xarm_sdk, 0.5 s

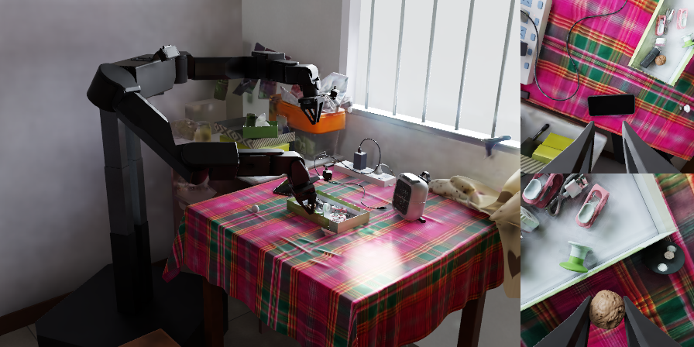R 613 -45 61, 28 15 -95, 52 -86 2, 32. L 543 258 277, 20 -3 -98, -12 -99 0, 27. Camera 1045 -1661 792, -33 88 -34, 94 35 0
right.set_servo_cartesian([612.6, -45.2, 61.4, 178.8, -18.3, 31.4])
right.set_gripper_position(268)
left.set_servo_cartesian([543.2, 258.0, 277.0, 179.9, -11.5, -6.9])
left.set_gripper_position(230)

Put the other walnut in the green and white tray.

right.set_servo_cartesian([583.9, 12.8, 69.1, 178.4, -13.4, 46.1])
right.set_gripper_position(0)
left.set_servo_cartesian([543.5, 258.0, 277.1, 179.9, -11.4, -6.9])
left.set_gripper_position(242)
